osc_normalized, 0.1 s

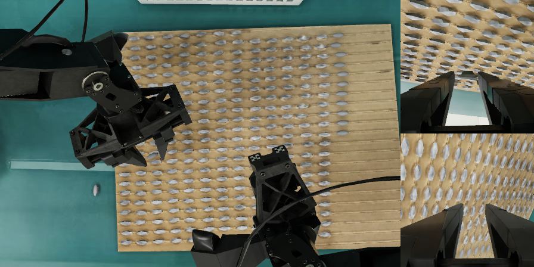R -28 -64 90, 50 16 -85, 81 28 52, 15. L -2 103 70, -41 -19 -89, 42 -91 0, 17. Camera -5 10 686, 5 3 -100, 1 -100 -3

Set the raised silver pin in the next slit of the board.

[-0.006, 0.070, 0.023, 0.021, -0.053, 0.035, 0.43, -0.002, -0.091, 0.015, -0.004, 0.006, 0.006, 0.52]
